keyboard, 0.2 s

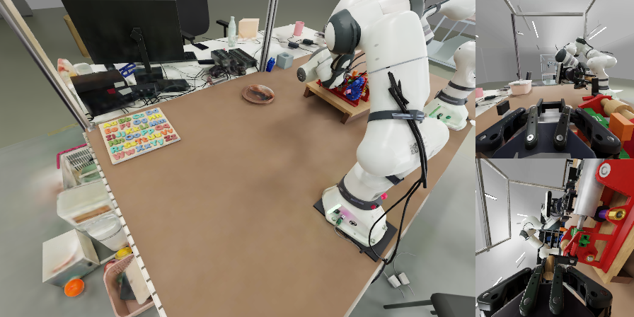R 800 404 1044, -71 4 -71, -9 99 14, 20. L 634 440 1106, 85 0 52, 52 3 -85, 45. Camera 669, 5 76 65, 100 -7 0

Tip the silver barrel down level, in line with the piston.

R> d5 f9 s9 x20 L> x40
